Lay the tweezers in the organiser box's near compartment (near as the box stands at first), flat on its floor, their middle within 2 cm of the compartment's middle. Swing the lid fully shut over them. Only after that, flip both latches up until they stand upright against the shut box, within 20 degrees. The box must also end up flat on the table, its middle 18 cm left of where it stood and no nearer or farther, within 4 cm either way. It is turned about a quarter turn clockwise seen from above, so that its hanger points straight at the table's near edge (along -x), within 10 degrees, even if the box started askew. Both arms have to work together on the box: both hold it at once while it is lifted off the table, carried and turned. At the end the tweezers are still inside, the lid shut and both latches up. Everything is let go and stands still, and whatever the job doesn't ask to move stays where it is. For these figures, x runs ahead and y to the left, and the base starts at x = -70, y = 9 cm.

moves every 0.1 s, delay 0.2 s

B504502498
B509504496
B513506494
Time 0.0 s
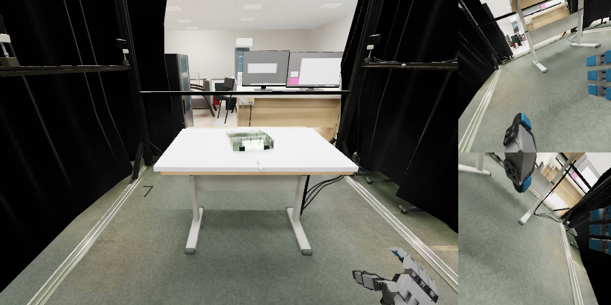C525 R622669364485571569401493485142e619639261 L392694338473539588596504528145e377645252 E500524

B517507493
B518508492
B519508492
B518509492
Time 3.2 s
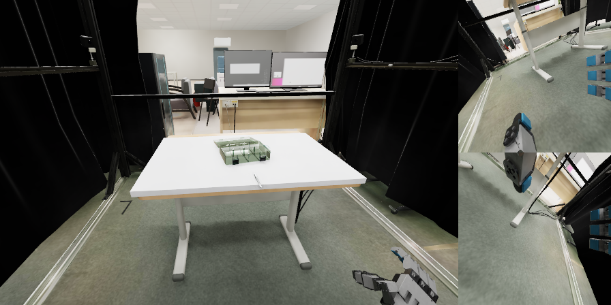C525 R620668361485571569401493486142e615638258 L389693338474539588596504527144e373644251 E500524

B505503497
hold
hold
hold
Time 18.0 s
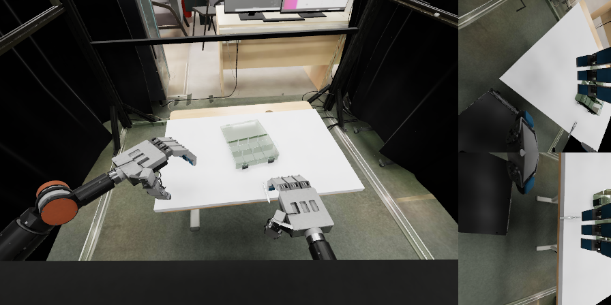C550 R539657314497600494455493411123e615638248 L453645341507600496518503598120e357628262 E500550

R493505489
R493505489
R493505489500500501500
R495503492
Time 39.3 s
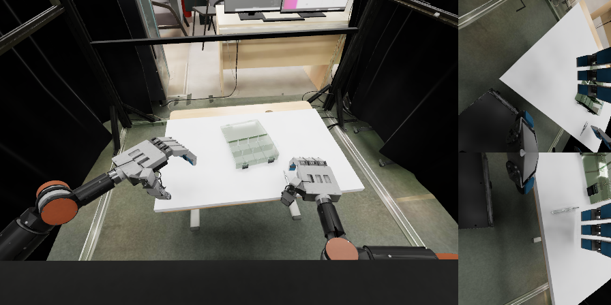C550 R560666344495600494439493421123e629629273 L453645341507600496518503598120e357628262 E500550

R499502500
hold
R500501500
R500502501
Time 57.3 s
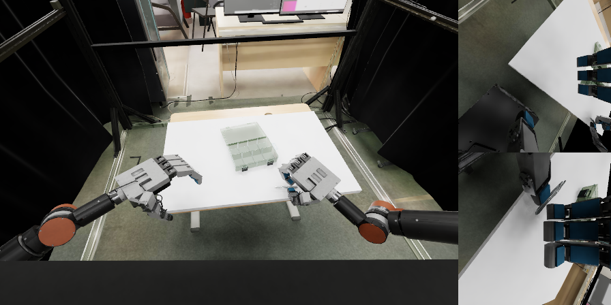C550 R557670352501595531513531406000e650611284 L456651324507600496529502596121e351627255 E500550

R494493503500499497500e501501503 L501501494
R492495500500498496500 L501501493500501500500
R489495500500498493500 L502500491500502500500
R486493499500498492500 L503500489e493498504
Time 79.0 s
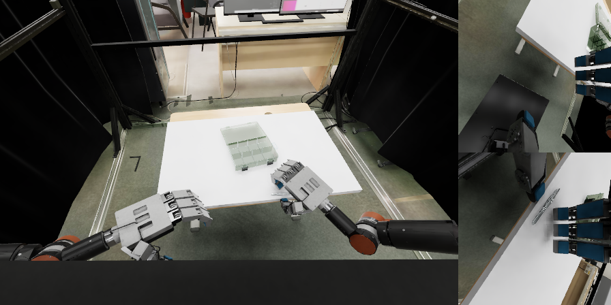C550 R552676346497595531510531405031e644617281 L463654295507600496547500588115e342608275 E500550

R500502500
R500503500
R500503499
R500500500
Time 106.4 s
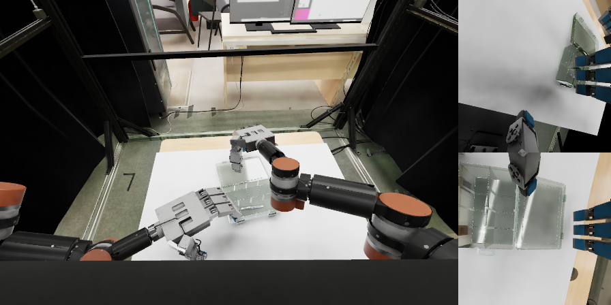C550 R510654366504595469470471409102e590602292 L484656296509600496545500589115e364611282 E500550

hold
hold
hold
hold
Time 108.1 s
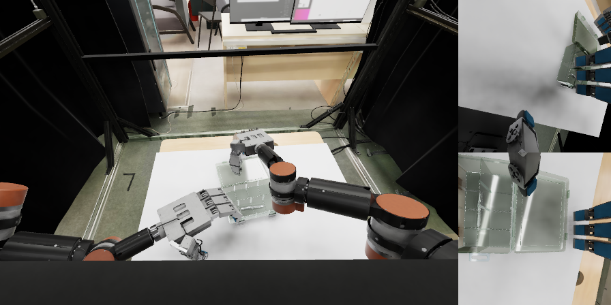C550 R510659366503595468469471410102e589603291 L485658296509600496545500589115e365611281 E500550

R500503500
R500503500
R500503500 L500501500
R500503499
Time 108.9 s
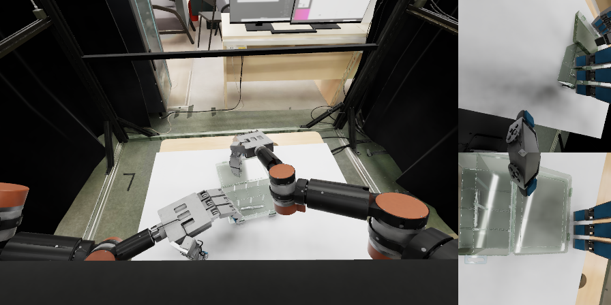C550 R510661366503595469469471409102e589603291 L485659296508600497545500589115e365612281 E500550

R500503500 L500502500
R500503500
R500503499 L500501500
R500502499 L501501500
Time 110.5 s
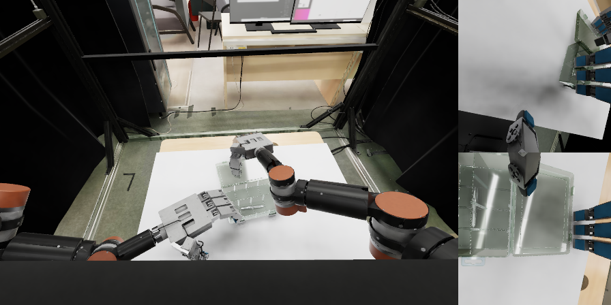C550 R510663366503595469469471409102e589603292 L485660296508600497545500589115e365612281 E500550

L500502500
L500502500
L500503500
L500502500
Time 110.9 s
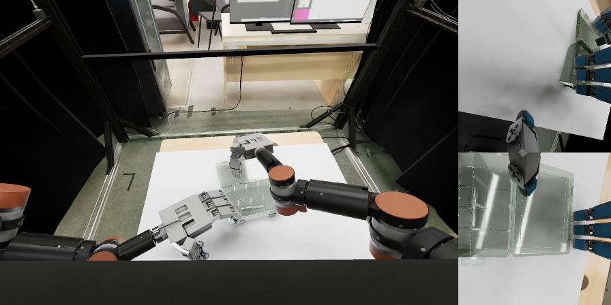C550 R510663366503595469469471409102e589603292 L485661296508600497545500589116e366612281 E500550

L500500500
hold
L500499500
L500499499
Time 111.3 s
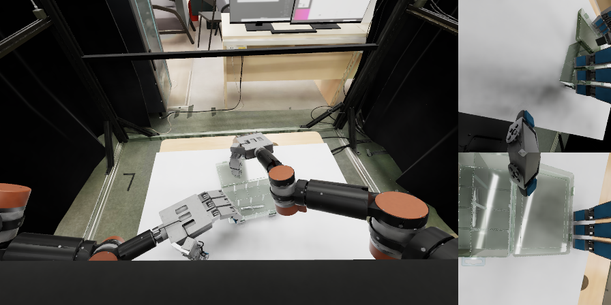C550 R510663366503595469469471409102e589603292 L485661296508600497545499589116e366612281 E500550

hold
hold
L500501500
hold
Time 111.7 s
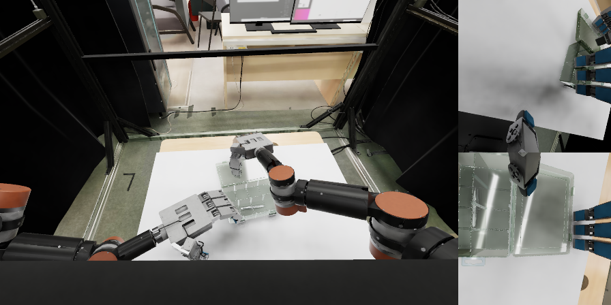C550 R510663366503595469469471409102e589603292 L485661296508600497545500589116e366612281 E500550

hold
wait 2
L500502500
L500503500
L500500500
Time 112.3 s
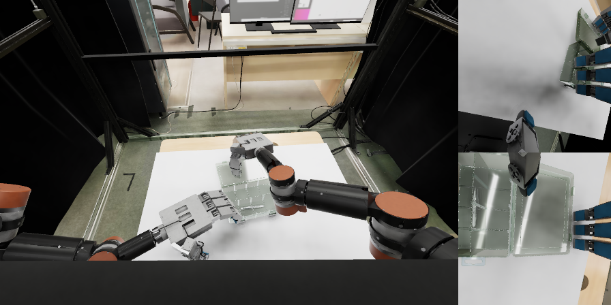C550 R510663366503595469469471409102e589603292 L485661296508600497545499589116e366612281 E500550

hold
hold
L500499500
L500498499
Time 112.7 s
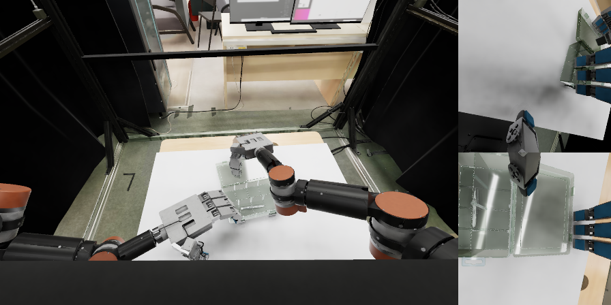C550 R510663366503595469469471409102e589603292 L485661296508600497545499589116e366612281 E500550

hold
L500500500
L500501500
hold
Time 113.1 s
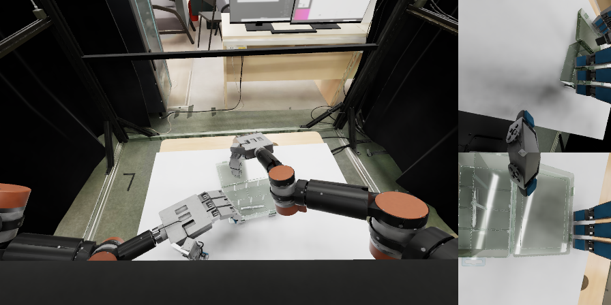C550 R510663366503595469469471409102e589603292 L485660296508600497545500589116e366612281 E500550

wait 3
L500502500
L500503500
hold
L500500500
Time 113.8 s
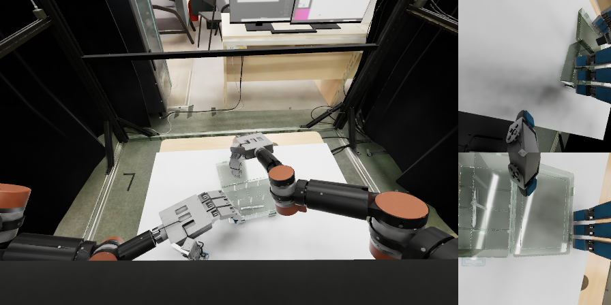C550 R510663366503595469469471409102e589603292 L485661296508600497545499589116e366612281 E500550

hold
L500500500
L500499499
hold
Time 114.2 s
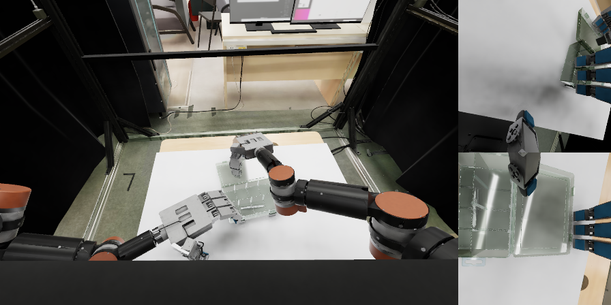C550 R510663366503595469469471409102e589603292 L485661296508600497545500589116e366612281 E500550

hold
L500502500
hold
hold
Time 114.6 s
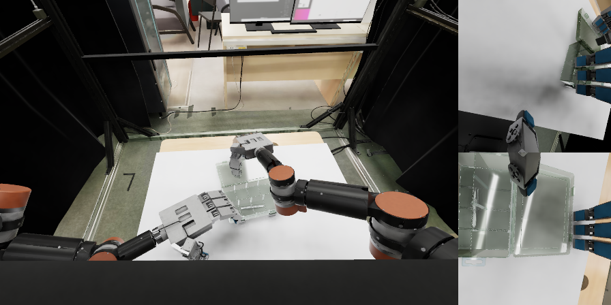C550 R510663366503595469469471409102e589603292 L485661296508600497545500589116e366612281 E500550

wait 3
R500500498
R501500498
R501501498
R500501498
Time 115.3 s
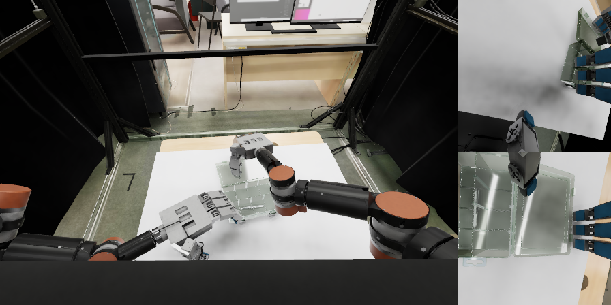C550 R511663365503595469469471409102e590603292 L485661296508600497545499589116e366612281 E500550

R500500497
hold
R501501499
R501501498
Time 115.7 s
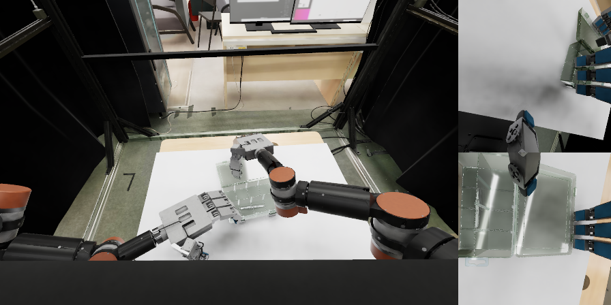C550 R511663364503595469469471409103e590603292 L485661296508600497545499589116e366612281 E500550

R500500497
R500500500
R500500500
hold
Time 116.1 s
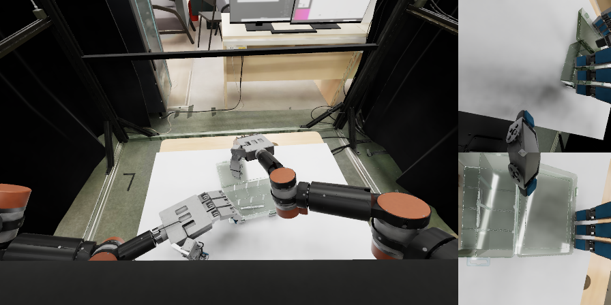C550 R511663364503595469469471409106e591603292 L485661296508600497545499589116e366612281 E500550

hold
hold
R501500498
R502500496
R501494497
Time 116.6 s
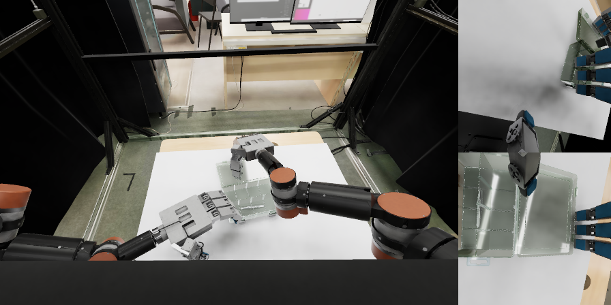C550 R511663363503595469469471409106e591603292 L485661296508600497545500589116e366612281 E500550

R499487500
R499480501
R499476499
R499476497
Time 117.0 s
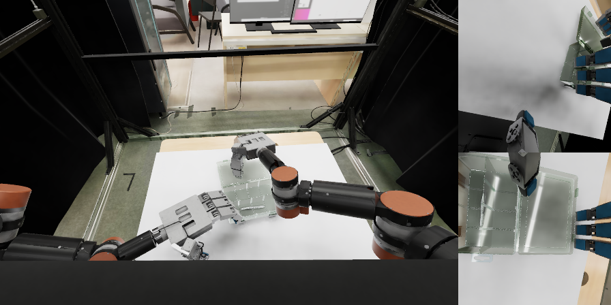C550 R512657363504595469469471409107e593602293 L485661296508600497545499589116e366612281 E500550

R500476496
R500486498
R499496499
hold
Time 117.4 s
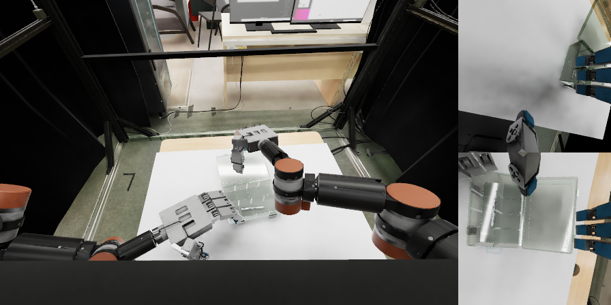C550 R512649362503595469469471409106e594600295 L485661296508600497545499589116e366612281 E500550

hold
hold
R498502505
R496504509499499500500
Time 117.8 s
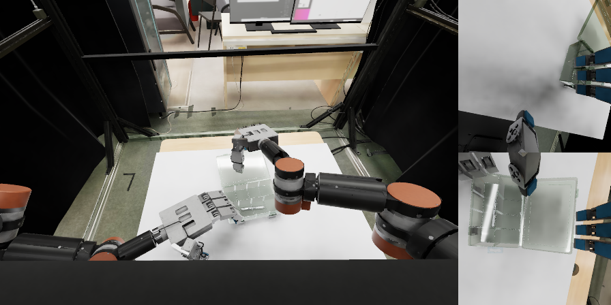C550 R512649362503595469469471409106e594599296 L485661296508600497545499589116e366612281 E500550

R498508506
R499512503
R500514501
R500514501
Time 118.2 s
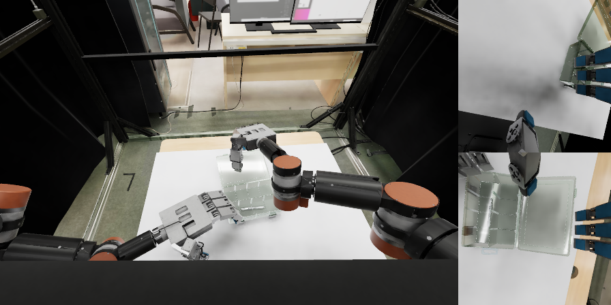C550 R511652365503595468469470409105e592599295 L485661296508600497545499589116e366612281 E500550

R500513501
R500512496
R501511492
R502510493
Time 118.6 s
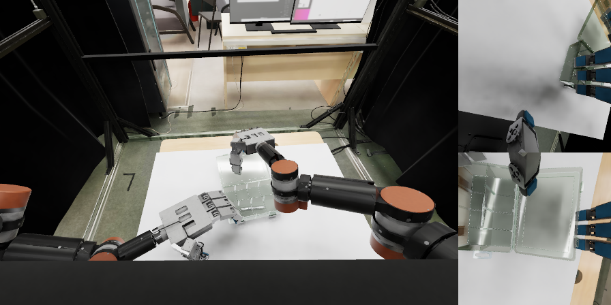C550 R510657364503595468469471409105e592601294 L485661296508600497545499589116e366612281 E500550

R503502492
R503495489
R501495492
R501492497501500500500
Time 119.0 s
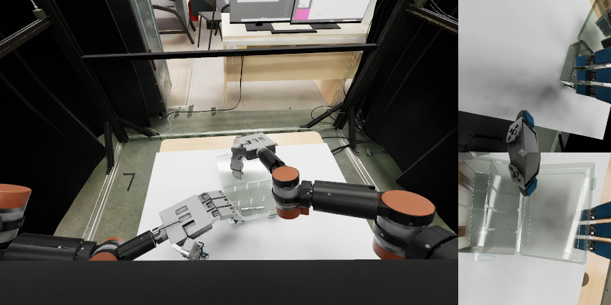C550 R512658360504595468469471409105e594603293 L485661296508600497545499589116e366612281 E500550

R502488498502499500500
R503487498
R503487499502499501500
R501489499e504505498
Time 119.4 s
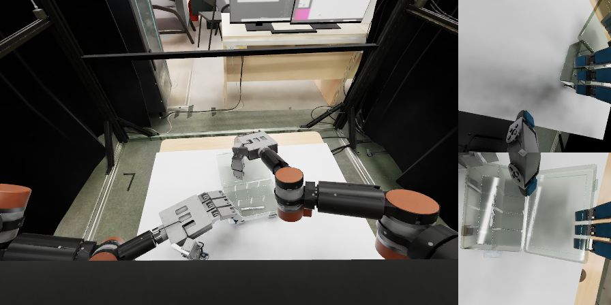C550 R512653359504595470471473408105e597604293 L485661296508600497545499589116e366612281 E500550

R503491497503500501500e505507496
R503490493504500502500
R505490493504500501500
R505490493504499501500
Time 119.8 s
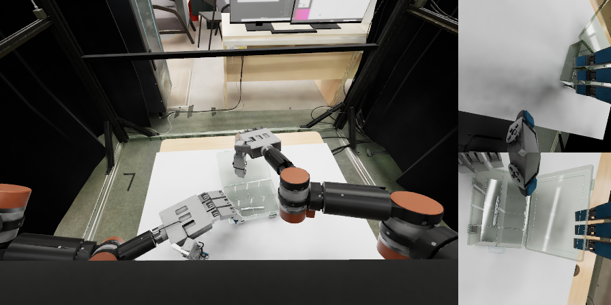C550 R514648357502597475471477407105e600605293 L485661296508600497545499589116e366612281 E500550

R505490494504499501500
R504494496
R503494494502500501500
R504492492503500501500
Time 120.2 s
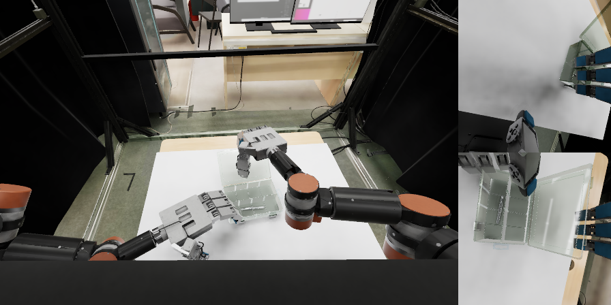C550 R516645355501598480473481406105e604607292 L485661296508600497545499589116e366612281 E500550

R505492491502499501500
R505491491503499501500
R506491491503500501500e507509493
R505493492502500501500e506508493
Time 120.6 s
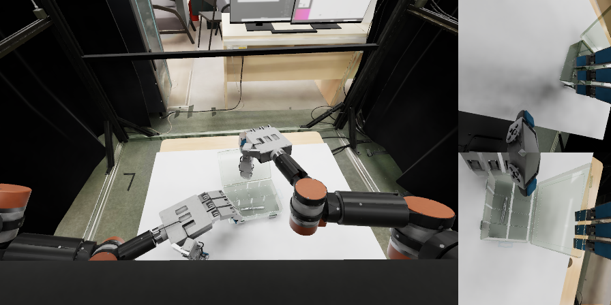C550 R517641352500599484473485405105e607608291 L485661296508600497545499589116e366612281 E500550

R504495491502500502500
R505495489503499501500
R506496488503499501500
R506496488503500501500
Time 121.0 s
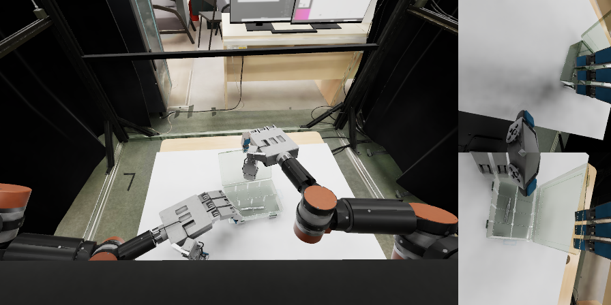C550 R520638348498599488474488404105e610611289 L485661296508600497545499589116e366612281 E500550

R505495488503500501500
R505495489
R505498488502499501500
R505499487503499501500
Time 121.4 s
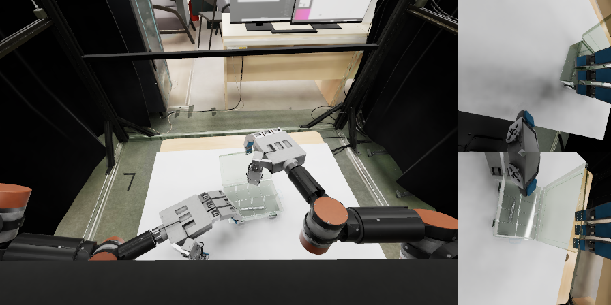C550 R522636343497600492475492404105e613614287 L485661296508600497545499589116e366612281 E500550

R505500487503500501500
R505499487503500501500
R505499487503500501500
R504500488
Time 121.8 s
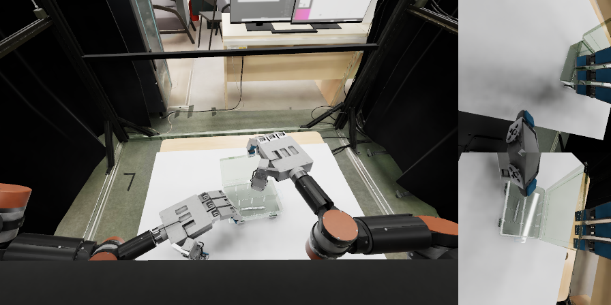C550 R524635337495600497476496403105e615616284 L485661296508600497545499589116e366612281 E500550

R504501488501500500500
R503501487e502512485
R503501486501499500500e502513483
R503501486
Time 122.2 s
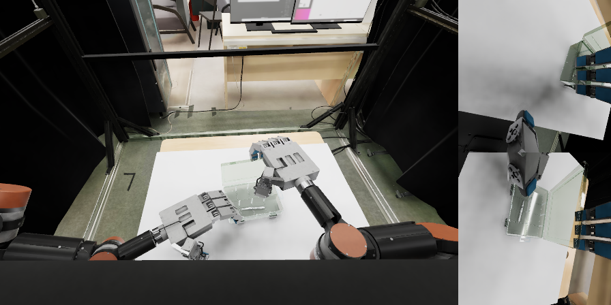C550 R526635332495600500476499403105e617619280 L485661296508600497545499589116e366612281 E500550

R504501487501500501500
R502501489
R502504489 L499498498
R503505488e501511483 L498497497
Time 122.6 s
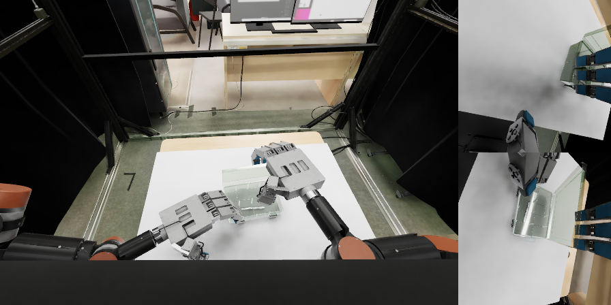C550 R527635326494600501476500403105e618623274 L485661296508600497545500589117e365612281 E500550

R503505488e501512480 L498497496
R503505487500501501500 L498497496
R503505486 L498496496
R503505487501500500500 L498496496
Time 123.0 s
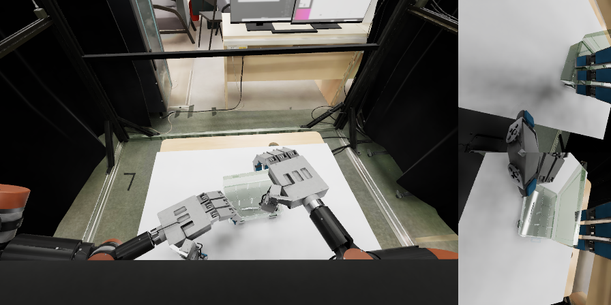C550 R528637321493600502476500403105e619626269 L484660295507600497545500589117e365612280 E500550

R502503492 L499497497
R502505492e502507484 L496498497
R502508490e503509479 L493498496
R503510488 L492497496
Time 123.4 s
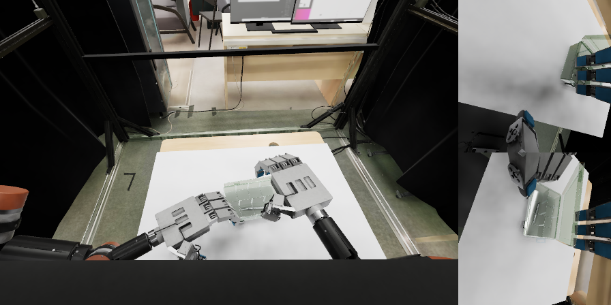C550 R529638317494600503476501403105e620628264 L483659293508600497545500589117e363612280 E500550

R503509488 L492497496
R503508489 L491497496
R503508489 L491497496
R502507491e503505482 L494498497
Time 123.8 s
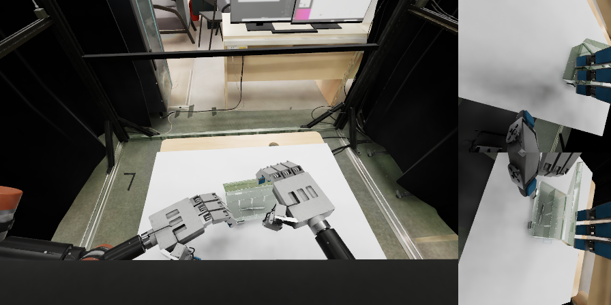C550 R530642312493600503476501403106e621630258 L479658291508600496545500589117e360611279 E500550

R502508493e503505481 L495498498
R503510493 L494498498
R502510493 L494498499
R502509494499500499500 L495498499
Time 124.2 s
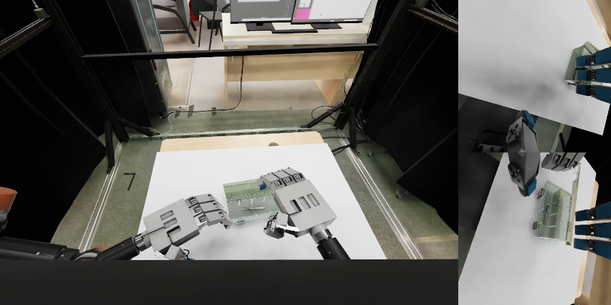C550 R531646308493600503476501403106e623632252 L476657290507600497545500589117e357610279 E500550

R502508494 L496498499
R501507495e502503486 L497498499
R501506495e502503485 L497498499
R502506495 L497498499
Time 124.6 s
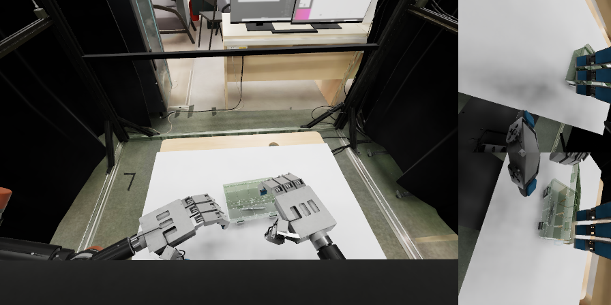C550 R532649306494600502476501403106e624632250 L474656290508600497545500589117e355609279 E500550

R501505497 L497499499
R501505497499500500500 L498499499
R501505497
R501504498e501502490
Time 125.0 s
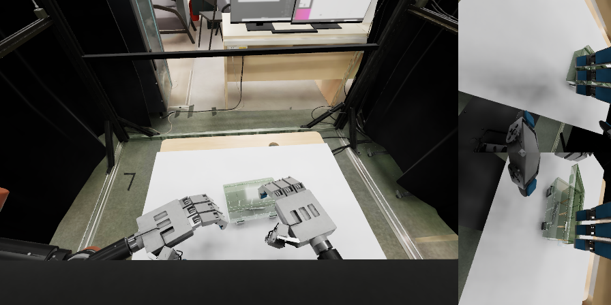C550 R532651304494600501476500403106e624633246 L473656290507600497545500589117e354609279 E500550

R501504499e500502489
R501504498
R500503498
R500503499
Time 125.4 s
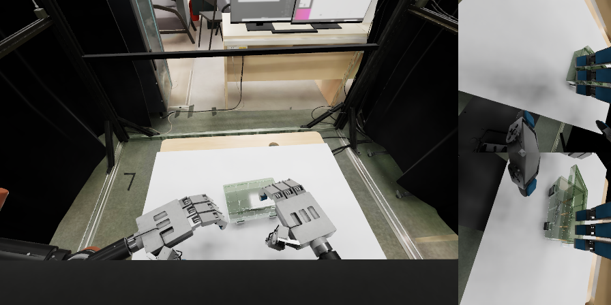C550 R533652304494600501476499403106e625633244 L473656289508600497545500589117e354608279 E500550

R501503499499500500500 Le502497505
R501502499 Le502496506
R500502499e499501492
R500502499e499501491
